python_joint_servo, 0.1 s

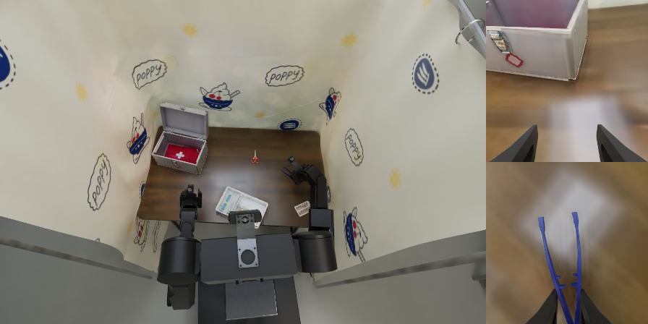R joints -16 20 -7 -80 -28 44 79, 453 -283 59, 33 28 -90, 59 -81 -3, 17. L joints -11 -9 0 111 3 -3 -37, 391 237 107, 89 -1 -47, -8 -99 -12, 51. Camera -112 20 1296, 48 -3 -88, -7 -100 0
right.servo_j([-0.280, 0.344, -0.116, -1.398, -0.494, 0.765, 1.371])
right.gripper.move(0.017)
left.servo_j([-0.199, -0.162, 0.001, 1.933, 0.045, -0.045, -0.640])
left.gripper.move(0.051)

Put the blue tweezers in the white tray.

right.servo_j([-0.215, 0.335, -0.087, -1.546, -0.510, 0.714, 1.367])
right.gripper.move(0.014)
left.servo_j([-0.272, -0.202, -0.004, 1.984, 0.037, -0.072, -0.668])
left.gripper.move(0.029)
